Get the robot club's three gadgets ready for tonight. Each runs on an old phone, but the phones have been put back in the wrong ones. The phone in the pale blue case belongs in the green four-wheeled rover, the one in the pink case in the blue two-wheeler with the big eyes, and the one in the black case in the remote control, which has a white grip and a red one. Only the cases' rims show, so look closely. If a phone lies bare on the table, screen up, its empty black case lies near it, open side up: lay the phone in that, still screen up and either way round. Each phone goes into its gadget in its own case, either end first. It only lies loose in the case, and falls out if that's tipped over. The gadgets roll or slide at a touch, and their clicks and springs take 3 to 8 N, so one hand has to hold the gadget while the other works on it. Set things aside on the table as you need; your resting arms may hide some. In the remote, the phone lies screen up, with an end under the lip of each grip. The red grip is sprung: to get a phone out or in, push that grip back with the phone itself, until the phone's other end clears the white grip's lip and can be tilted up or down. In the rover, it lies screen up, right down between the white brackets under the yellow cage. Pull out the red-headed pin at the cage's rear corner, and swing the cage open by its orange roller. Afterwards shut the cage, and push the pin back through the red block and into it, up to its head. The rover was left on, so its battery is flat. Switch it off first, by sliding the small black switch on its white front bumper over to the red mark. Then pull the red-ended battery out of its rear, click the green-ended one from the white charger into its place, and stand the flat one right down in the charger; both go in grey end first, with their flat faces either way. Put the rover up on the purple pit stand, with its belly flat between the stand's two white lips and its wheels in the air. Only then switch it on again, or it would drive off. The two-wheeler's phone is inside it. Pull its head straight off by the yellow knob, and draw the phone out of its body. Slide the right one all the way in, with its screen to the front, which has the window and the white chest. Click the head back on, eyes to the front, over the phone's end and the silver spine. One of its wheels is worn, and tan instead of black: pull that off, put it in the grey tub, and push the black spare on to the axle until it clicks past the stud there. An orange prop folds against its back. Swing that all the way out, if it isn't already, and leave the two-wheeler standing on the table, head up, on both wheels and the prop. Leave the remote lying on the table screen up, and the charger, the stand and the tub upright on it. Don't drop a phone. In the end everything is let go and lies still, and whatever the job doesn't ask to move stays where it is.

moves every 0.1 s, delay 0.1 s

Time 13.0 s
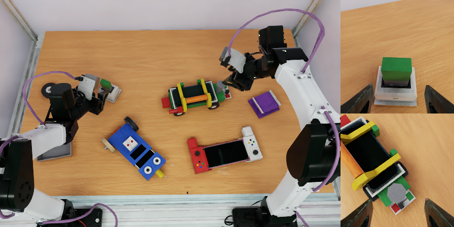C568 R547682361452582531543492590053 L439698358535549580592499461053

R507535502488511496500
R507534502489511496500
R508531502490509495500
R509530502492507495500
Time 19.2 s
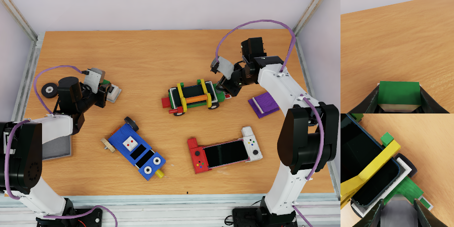C568 R545700364458587527554500584030 L442701366535547581592500460034

R498496497501501498490 L500491499
R497493495501503497490 L500481499
R500494489501508497490 L500472498
R502494482501513497490 L499463498
R504494477501517497490 L500457500503500500490
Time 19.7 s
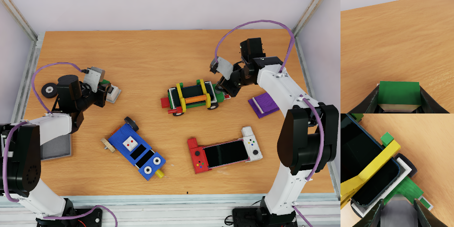C568 R544700362459587528557500582030 L442698365535551579592499461034

R506494476500518497490 L500455501504500500490
R504494477500518497490 L500467501503500500490
R502495477500518497490 L500478500
R501496477501518498490 L500486500
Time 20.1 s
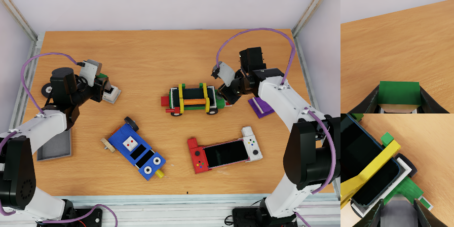C568 R545699355465587534570500572030 L442690365535550579592499461034

R501496476501518498490 L500489501
R501497478501517498490 L505479498500498499490
R501498479501516499490 L510472495496495498490
R502501485501512501490 L515467491492492497490
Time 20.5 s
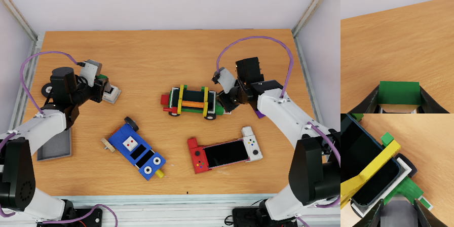C568 R545699349472588539581500559030 L444686364534553578592497462034

R505504490501509503490 L516469488489490496490
R505503495501506502490 L512480486485489496490
R504502497502504501490 L508490485483488496490
R503501497 L505497485483489497490
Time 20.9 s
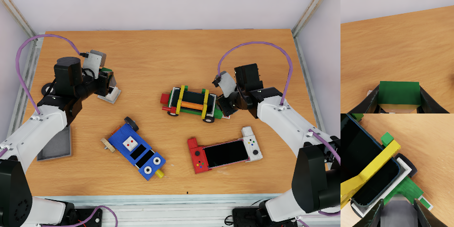C568 R545700347472587541583501556030 L450677362531558576594491468034

R503501497 L504499485484489498490
R503501498 L506499485485490498490
R503501497 L507498486486490497490
R502500498 L509499486486489497490
